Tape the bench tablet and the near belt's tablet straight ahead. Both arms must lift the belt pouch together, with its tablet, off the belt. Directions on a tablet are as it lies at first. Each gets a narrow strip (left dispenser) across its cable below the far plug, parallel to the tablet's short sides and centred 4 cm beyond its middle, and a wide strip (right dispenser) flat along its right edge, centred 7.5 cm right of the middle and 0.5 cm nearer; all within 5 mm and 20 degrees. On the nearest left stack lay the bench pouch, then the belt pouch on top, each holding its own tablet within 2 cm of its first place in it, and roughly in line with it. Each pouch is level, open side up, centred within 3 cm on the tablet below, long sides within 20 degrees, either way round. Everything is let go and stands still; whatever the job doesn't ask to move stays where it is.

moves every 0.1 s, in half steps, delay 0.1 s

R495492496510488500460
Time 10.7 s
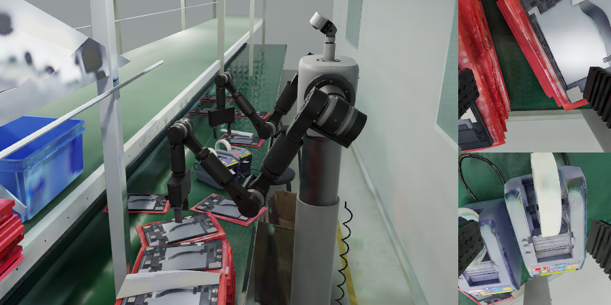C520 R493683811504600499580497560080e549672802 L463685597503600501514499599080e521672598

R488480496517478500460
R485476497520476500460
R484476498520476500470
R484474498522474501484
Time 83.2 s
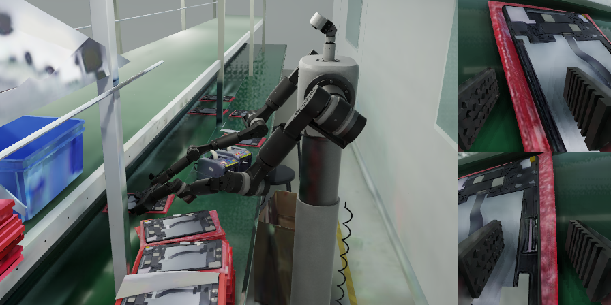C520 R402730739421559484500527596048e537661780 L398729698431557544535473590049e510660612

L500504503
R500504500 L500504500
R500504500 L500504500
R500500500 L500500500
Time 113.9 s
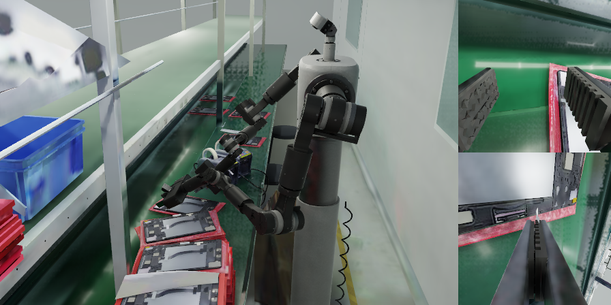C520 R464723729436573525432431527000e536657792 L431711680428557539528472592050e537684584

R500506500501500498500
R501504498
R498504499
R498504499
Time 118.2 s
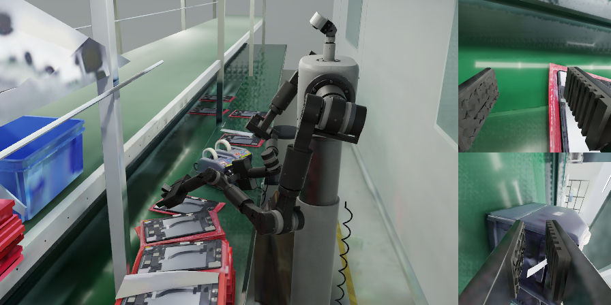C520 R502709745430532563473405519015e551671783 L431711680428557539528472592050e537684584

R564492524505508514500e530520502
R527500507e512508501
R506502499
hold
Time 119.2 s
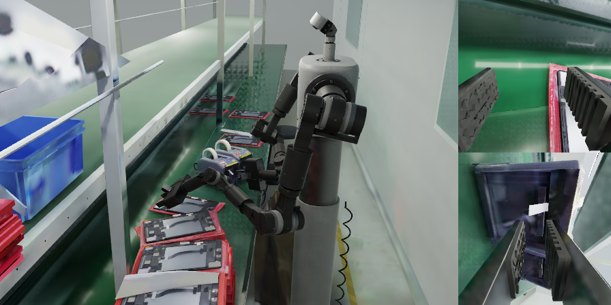C520 R512709750432522570484403516016e556675783 L431711680428557539528472592050e537684584

R492506504504506505500
R493504502503504502500
R493504502502504501500
R495504504
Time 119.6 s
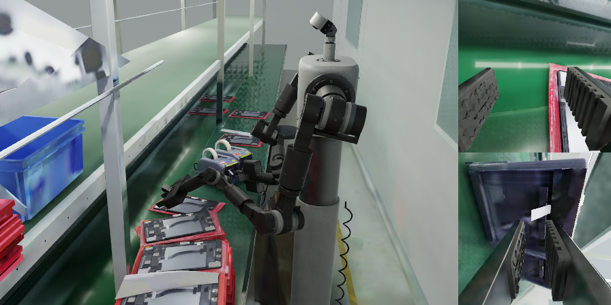C520 R510710751434519573487402514016e557676781 L431711680428557539528472592050e537684584

R495502504
R495502504
R496500505
R496500505
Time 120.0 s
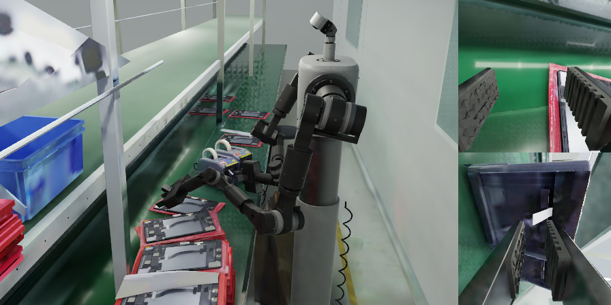C520 R510710751435519573488402515016e557676781 L431711680428557539528472592050e537684584

R495500504e509506501
R496500505e510506503
R499502504
R496502505
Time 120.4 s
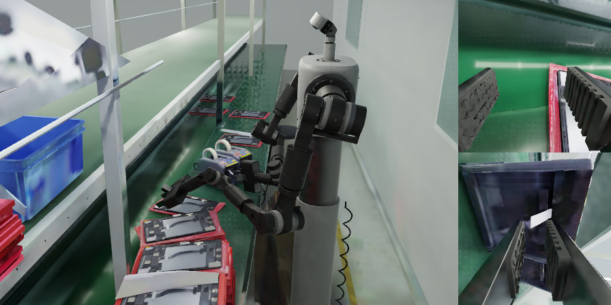C520 R508710752435519574488402514016e558676782 L431711680428557539528472592050e537684584

R496502505
R498500503
R498500503
R496500505
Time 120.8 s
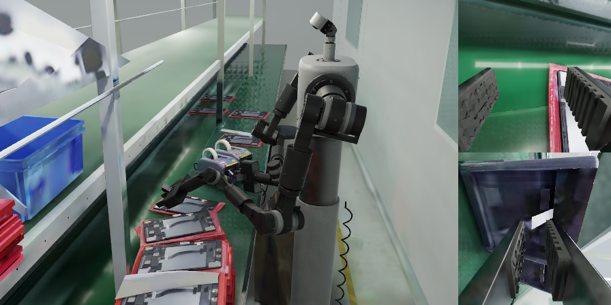C520 R508711753435519574488402514016e558676783 L431711680428557539528472592050e537684584

R496500505
R498500503
R498500503
hold
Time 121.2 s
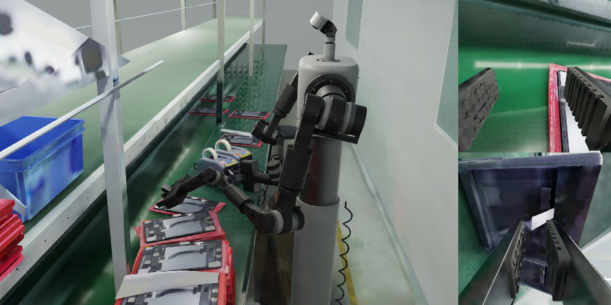C520 R508711754435519574488402514016e558676783 L431711680428557539528472592050e537684584

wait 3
R498502499503500502500
R497502498
hold
hold
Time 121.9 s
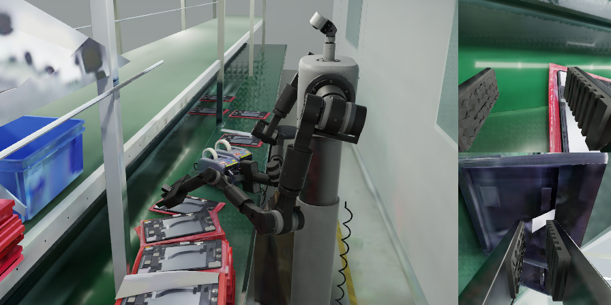C520 R507711755435518574488402513016e558676783 L431711680428557539528472592050e537684584

R501500498502502501484
R501500498502500501484
hold
hold
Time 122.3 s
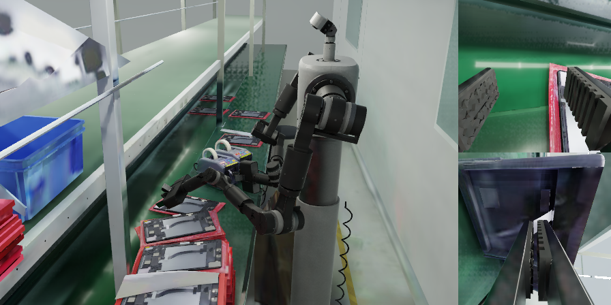C520 R507711754435517574489401513003e558676783 L431711680428557539528472592050e537684584

hold
R502502497
R505504496
R506504495
R506502495
R506504495
R504504495
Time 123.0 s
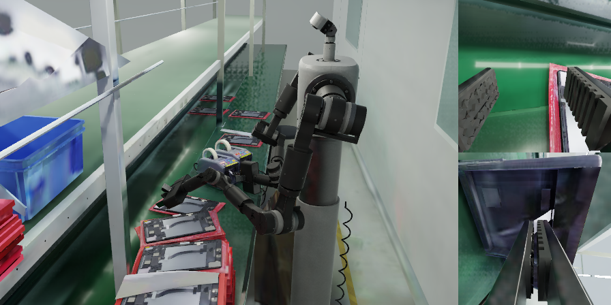C520 R508711753435516574490401513003e558676782 L431711680428557539528472592050e537684584

R504502495
R505502496
R504502498
R502502497
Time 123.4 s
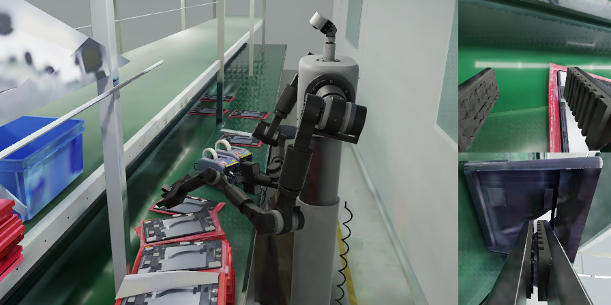C520 R509712753435517574490401513003e559677781 L431711680428557539528472592050e537684584

R504502495e512506494
R505502496e514508495
R506504499
R502502497
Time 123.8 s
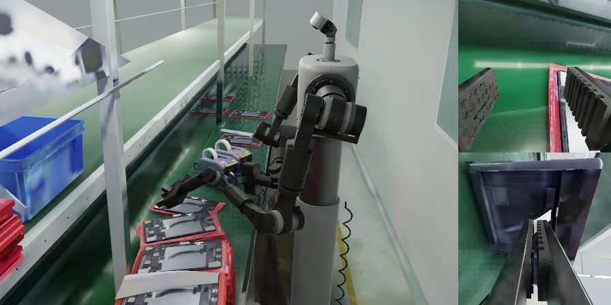C520 R509712752435517574489401513003e560678780 L431711680428557539528472592050e537684584

R502500497
R504502495
R504502495
R504502498
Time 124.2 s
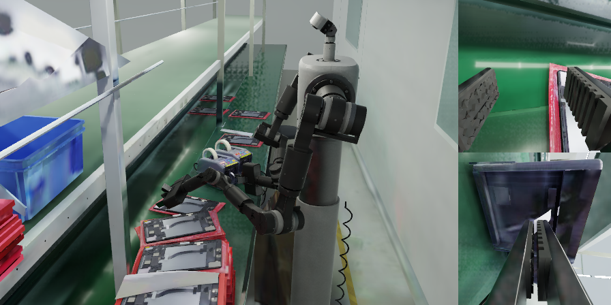C520 R510713751435517574489401513003e561678780 L431711680428557539528472592050e537684584

hold
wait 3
R497496488501494496498
R495492476501486491498
R496492472501484491498
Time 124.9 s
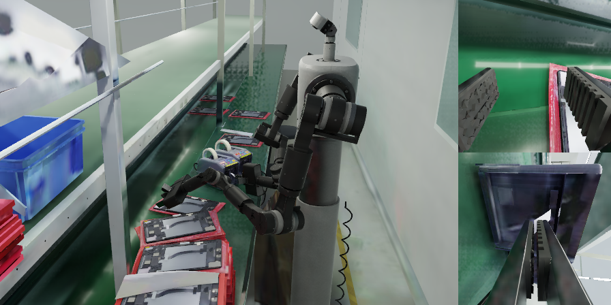C520 R510713749433518572486402511003e561678780 L431711680428557539528472592050e537684584

R495494484501490496498
R488496486501488496498
R480498483501484491498
R477498483501484491498
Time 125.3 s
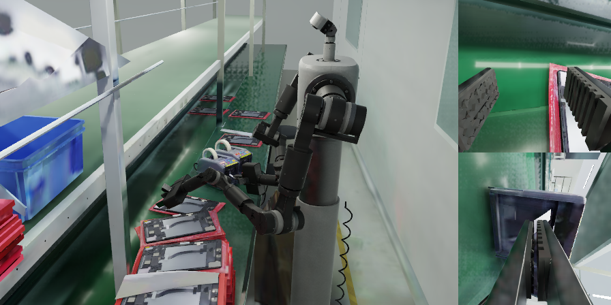C520 R508712745427521565480403509003e559677781 L431711680428557539528472592050e537684584

R481496489500488493498
R480498490500490493498
R475498487500486493498
R475498487502486494498
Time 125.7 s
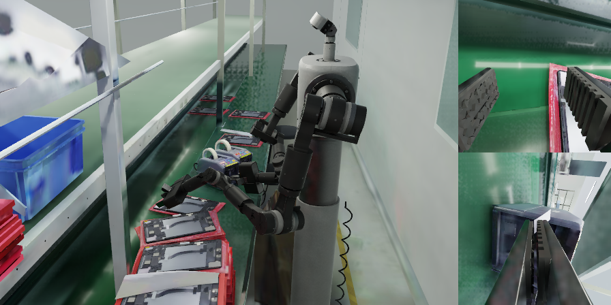C520 R504711741422526557472404506003e556675783 L431711680428557539528472592050e537684584

R477498491502488494498e495496516
R477498491500488493498e494496518
R476502492501488491498
R473500490503486492498
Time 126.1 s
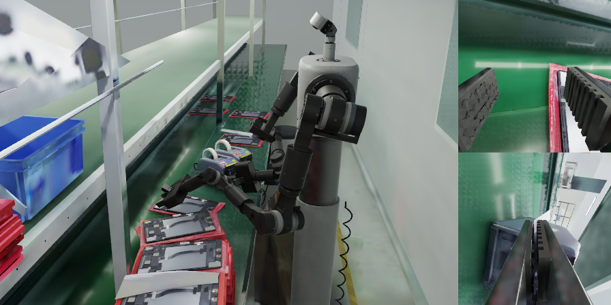C520 R499712738418530549466406502002e554674787 L431711680428557539528472592050e537684584

R475498490500486493498
R474498491500488493498
R473500493502488494498
R474500491502486494498
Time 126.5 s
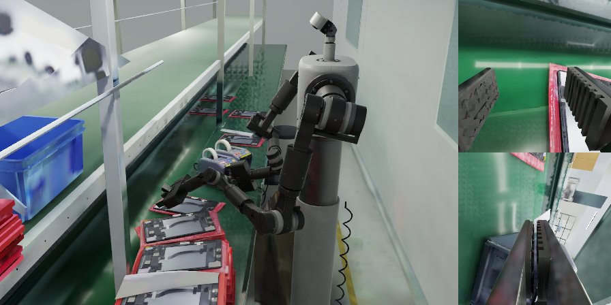C520 R494712736416535541461408497002e550671790 L431711680428557539528472592050e537684584

R474500491500488493498
R473498493500488493498
R473498493501486491498
R473500493503486492498
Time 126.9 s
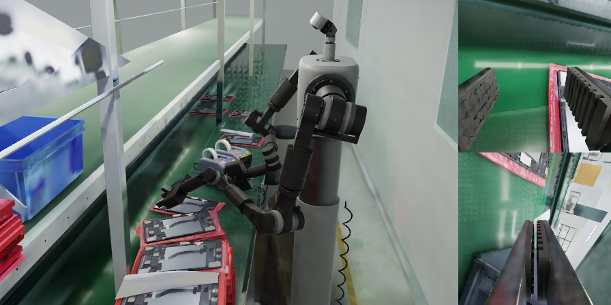C520 R488713733414540532455411492002e547668794 L431711680428557539528472592050e537684584

R472500494502488494498
R473500493500488493498
R473498493500488493498
R472498494502486494498
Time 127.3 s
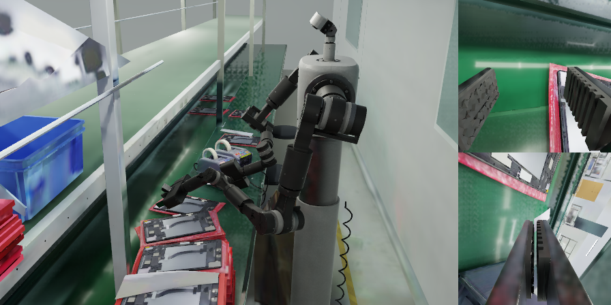C520 R483713731414545523451414487002e544664798 L431711680428557539528472592050e537684584

R475500494502488494498
R474500496500488493498
R473500493501486491498
R471500496503486492498
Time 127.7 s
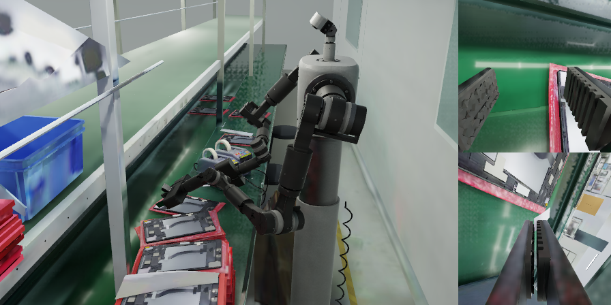C520 R478714729415550515447417481002e541660802 L431711680428557539528472592050e537684584

R474498496502488494498
R475500497502488494498
R473500493500486493498
R472500494501486491498
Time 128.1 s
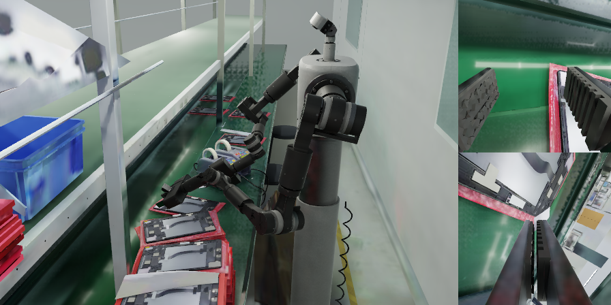C520 R473715726417556506445421474002e537656806 L431711680428557539528472592050e537684584

R477500498502490494498
R475500497502488494498
R473502493501484491498
R470500498501484491498
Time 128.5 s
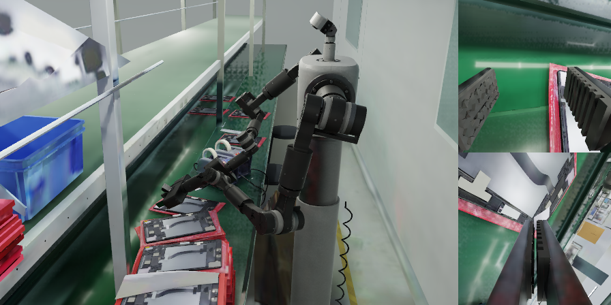C520 R469716724421561497443425467002e534651809 L431711680428557539528472592050e537684584

R477498501502490494498
R477498498502490494498
R474502491501484491498
R471500496501482491498
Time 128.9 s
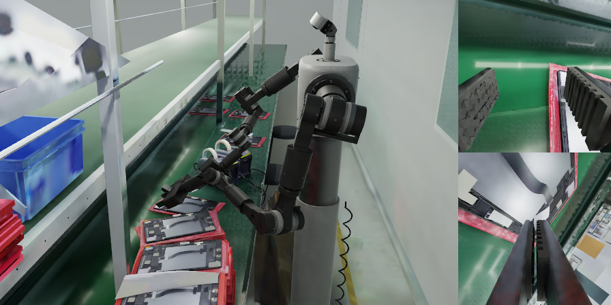C520 R464716722426566490442429460002e532646812 L431711680428557539528472592050e537684584

R480498500501490496498
R479500502502490494498
R478504493501482488498
R470500498501484491498
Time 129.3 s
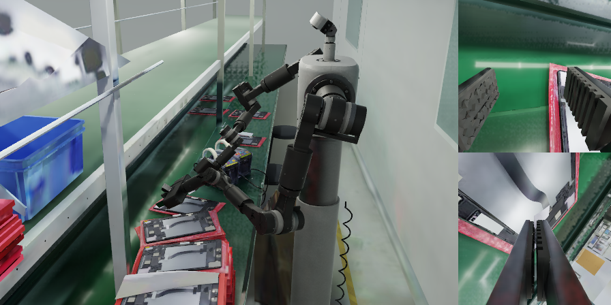C520 R460717721432571482443433452002e529640815 L431711680428557539528472592050e537684584

R470502498503482490498
R472502494502480487498
R471498499501484491498
R476500500501484491498
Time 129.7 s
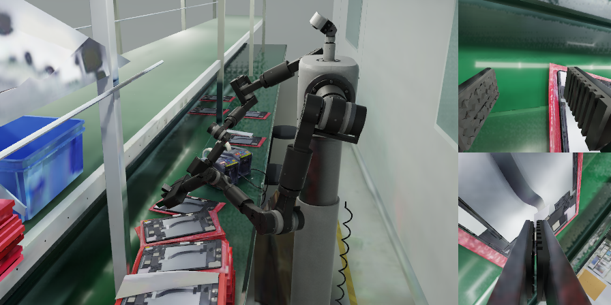C520 R455718720442577473445439443002e525633816 L431711680428557539528472592050e537684584

R478504496503482490498
R477502498501484491499
R486500499501492496499
R487502501502490494499
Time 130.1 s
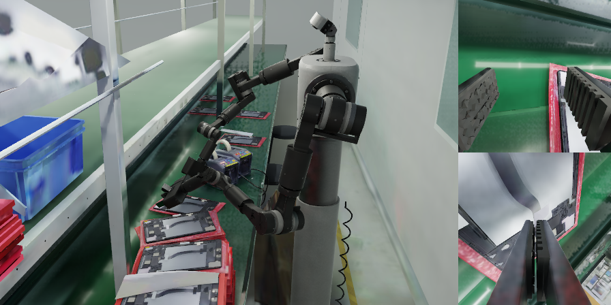C520 R451719719451581468448443436002e522628814 L431711680428557539528472592050e537684584

R488504496501484491499
R482502497501486491499
R488502496500490493499
R488502496500490493499
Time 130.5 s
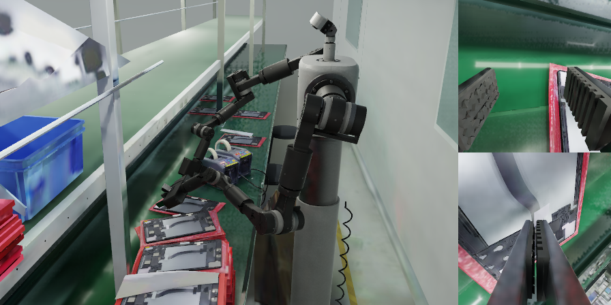C520 R449720718460584464452447430002e521627812 L431711680428557539528472592050e537684584

R490504497501486491499
R490504497501488491499
R492504497500490493499
R494502495499492494499
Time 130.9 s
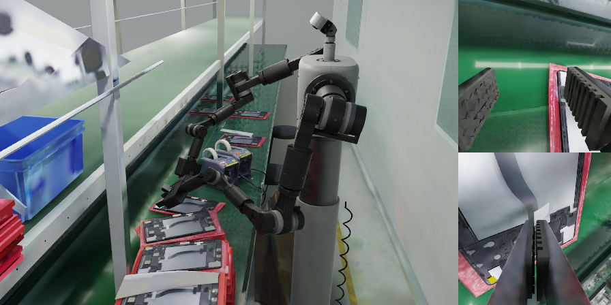C520 R446720718469587461456451425002e521628809 L431711680428557539528472592050e537684584

R495504496501494496499
R495504496
R495502496500496497499
R497504498
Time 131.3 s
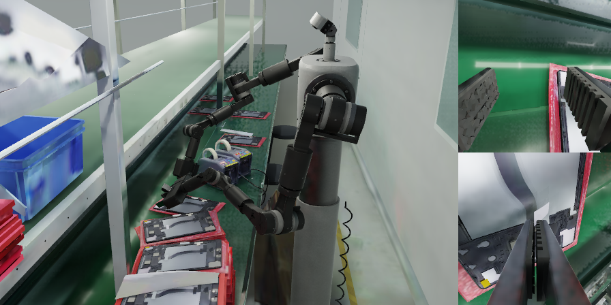C520 R445721718473588460458452423002e520629806 L431711680428557539528472592050e537684584

R496504499500498497499
R497502498501496498499
R497502498
R497502498500496497499
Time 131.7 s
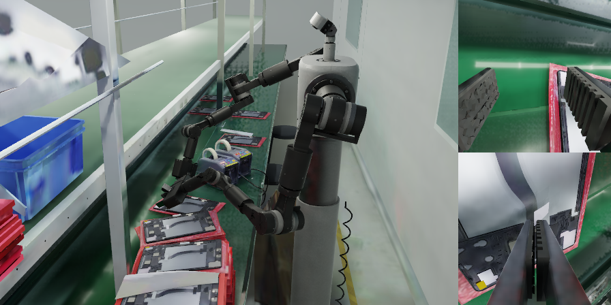C520 R445722717475588460460453422002e520630804 L431711680428557539528472592050e537684584

R497504498
R497504498498498499499
R497502498500496497499
R497502498
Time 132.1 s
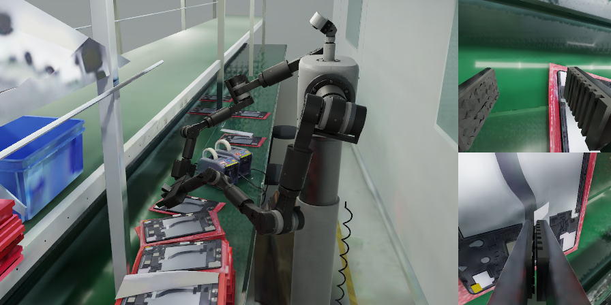C520 R444722717478589459461454420002e520630802 L431711680428557539528472592050e537684584

R498502496501498498499
R497504498
R497502498
hold
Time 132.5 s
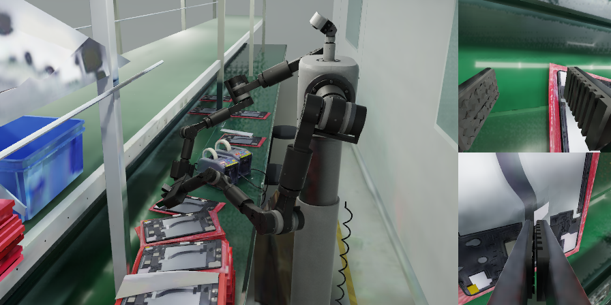C520 R443723717480589459462455420002e520631800 L431711680428557539528472592050e537684584

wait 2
R500500497
R500502497500498500499
R501504496
R499502494
R498502496
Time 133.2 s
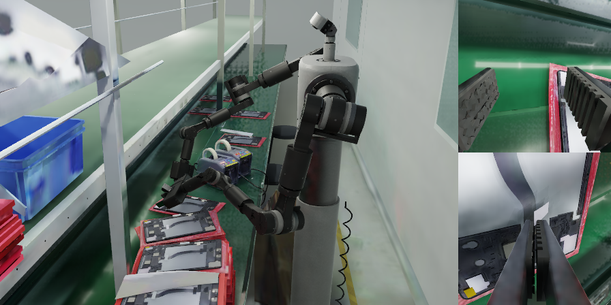C520 R443723716480589459462455419002e520631799 L431711680428557539528472592050e537684584

R498504496
R498504496
R500504497
R500502497
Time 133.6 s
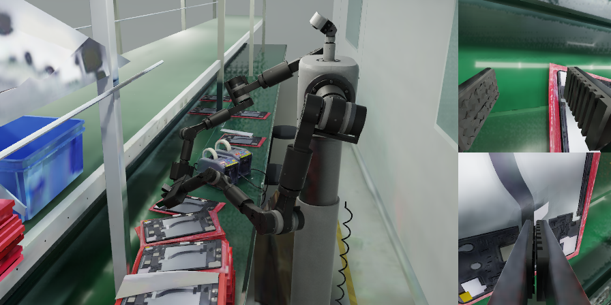C520 R443724716480589459462455419002e520631797 L431711680428557539528472592050e537684584

R499502494498500499499
R498504496
R500504497
hold
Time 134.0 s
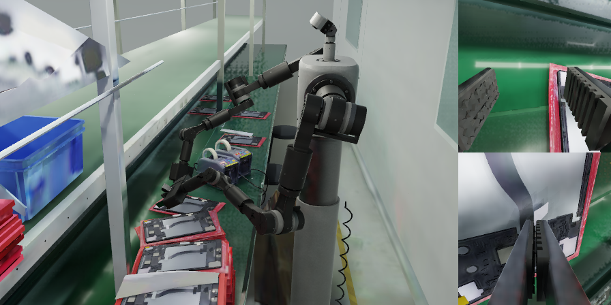C520 R443725715480589459462454420002e520632796 L431711680428557539528472592050e537684584

hold
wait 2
R498508506
R496516512
R499512509
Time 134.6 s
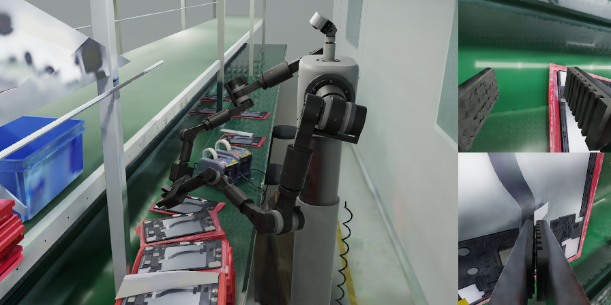C520 R442726716481589459462454420002e520633796 L431711680428557539528472592050e537684584

R500504503
R500500500501500498514
R500500500501500498508
hold
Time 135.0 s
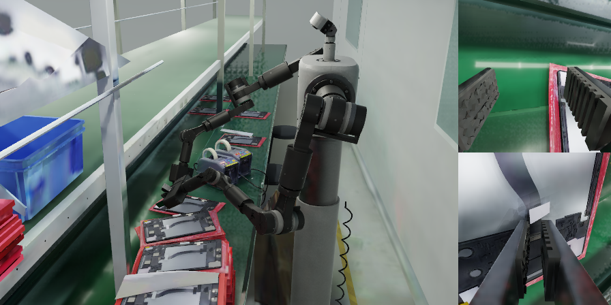C520 R442727716481589459461454420010e520633796 L431711680428557539528472592050e537684584

hold
hold
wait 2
R503498512
R508498523
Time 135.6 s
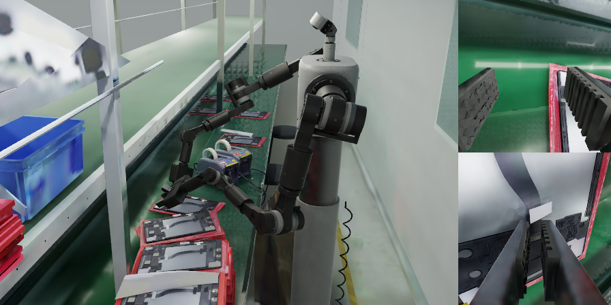C520 R443727716481589458462454420009e521633796 L431711680428557539528472592050e537684584

R507500525
R518476523
R532452521
R537442527511498495540
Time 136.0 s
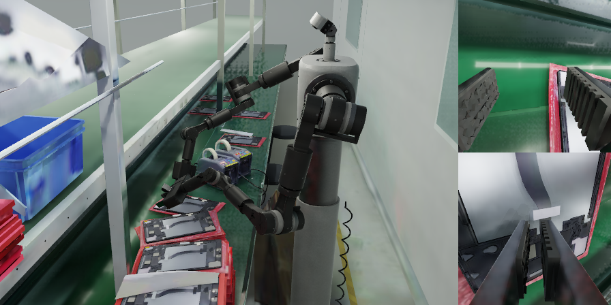C520 R447724720482589458461455420009e521631803 L431711680428557539528472592050e537684584

R542438531521498491540
R519458514512498497534
R499484502503498502514
hold
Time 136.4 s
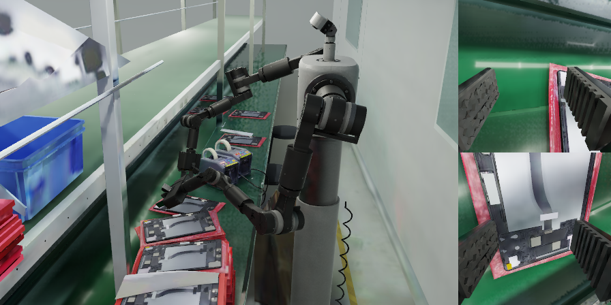C520 R453714724485593466461463416058e519623809 L431711680428557539528472592050e537684584

hold
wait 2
R510514503501500498500e504514501
R530540510508500496500e514540495
R541558515515500493500e521558491
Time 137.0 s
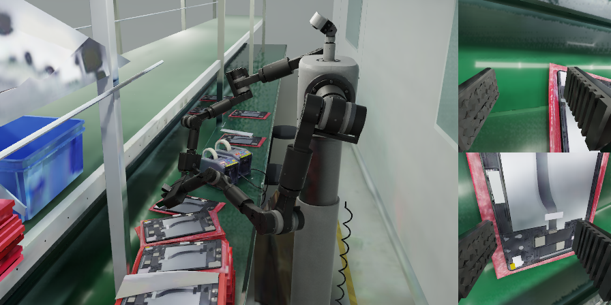C520 R454716725486594469461466415059e520625809 L431711680428557539528472592050e537684584

R536546509510500493500e517550490
R517522500e510524497
R504506498
hold
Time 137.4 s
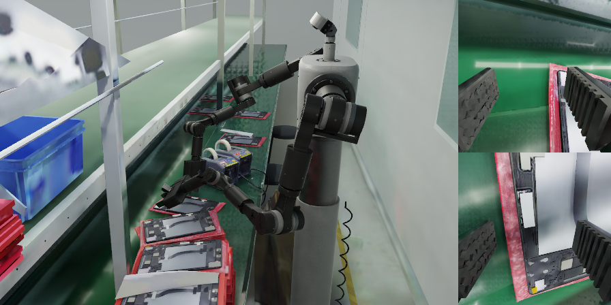C520 R459724728489596475459473413059e523633808 L431711680428557539528472592050e536683584

hold
hold
L501498498497504488511
L503494500490510476511
L494482501490512476500
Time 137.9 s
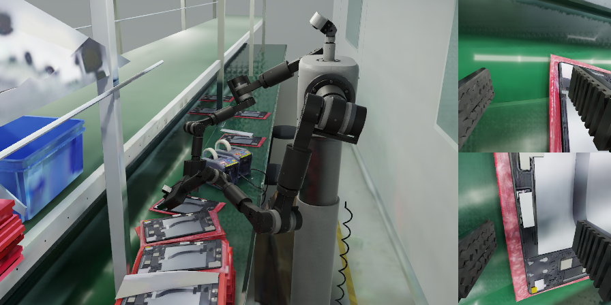C520 R459724727489596475459473413059e523633808 L432713680434564539528472592059e533681584

L492480501490510476500
L493482500490510476500
L493480500490512476500
L492482497490510476500e447456521
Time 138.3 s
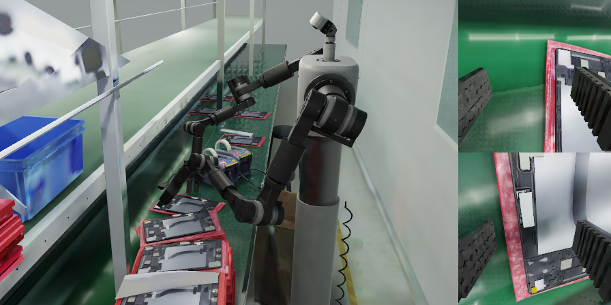C520 R459724727489596475459473413059e523633808 L433711680452578539530473591060e519672584

L491482499490510476500e453456527
L494486505498506486500
L490488503
hold
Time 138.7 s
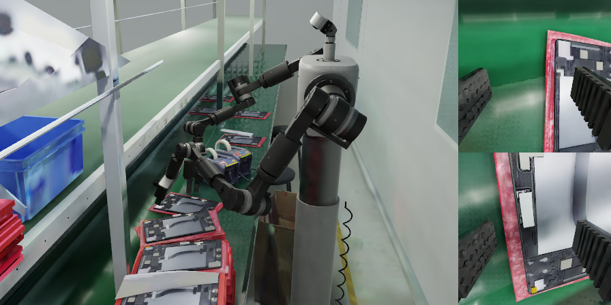C520 R459724727489596475459473413059e523633808 L431708679465586538532473591060e510665587

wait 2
L505508506498502496500e497496508
L516526519494506488500e485484524
L528542533489510477500e472468542
L541548539488514469500e462454556
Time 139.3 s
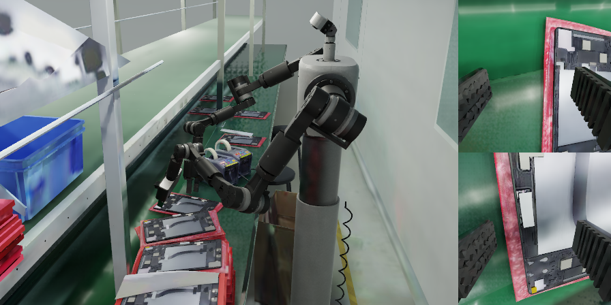C520 R459724727489596475459473413059e523633808 L435714682473589536533473591060e508662590

L545542540488514466500e460444565
L544530535488512466500e460438568
L540514529490510470500e467440562
L529504521492508477500e475450551
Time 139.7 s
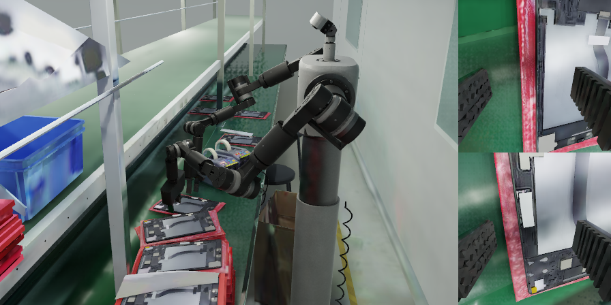C520 R459724727489596475459473413059e523633808 L445723689501596529535472590060e501652602

L515498513495504486500e486466532
L505494506e495488511
L500496503
hold
